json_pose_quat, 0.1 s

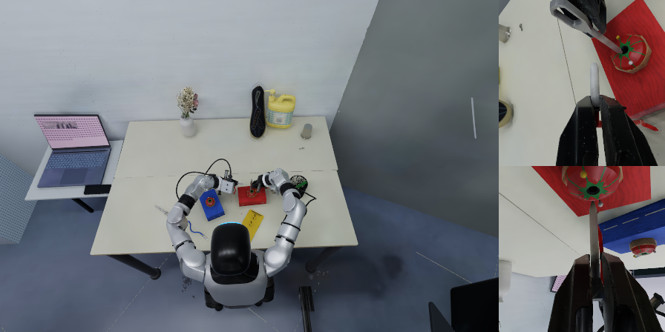R 385 -80 127, 19 64 -75, -95 31 2, 5. L 392 -1 148, 27 -77 -58, -74 22 -63, 5. Camera -195 -49 1213, 54 -1 -84, -5 -100 -1
{"right": {"position": [0.385, -0.080, 0.127], "rotation": [0.283, -0.546, 0.759, 0.216], "gripper": 0.005}, "left": {"position": [0.392, -0.001, 0.148], "rotation": [0.077, 0.431, -0.778, 0.450], "gripper": 0.005}}

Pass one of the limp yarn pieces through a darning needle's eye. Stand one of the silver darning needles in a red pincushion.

{"right": {"position": [0.383, -0.081, 0.128], "rotation": [0.276, -0.535, 0.772, 0.205], "gripper": 0.000}, "left": {"position": [0.392, 0.000, 0.148], "rotation": [0.076, 0.432, -0.777, 0.451], "gripper": 0.000}}
